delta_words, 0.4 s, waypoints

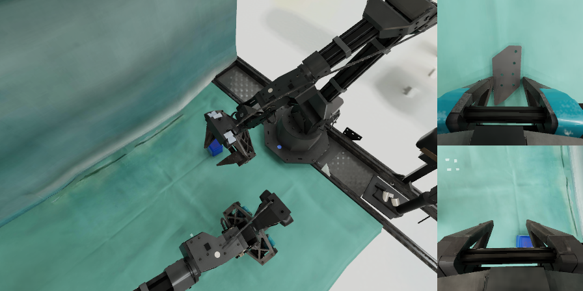R -16 582 278, -60 76 -27, -57 -16 81, 56. L 101 688 103, 35 90 26, 60 0 -80, 48. Camera 689, 0 89 47, 100 0 0

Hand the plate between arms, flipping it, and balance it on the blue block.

R right 0 tipaway 0 open 1 L left 3 up 22 away 1 tipaway 1 tipright 1 close 13
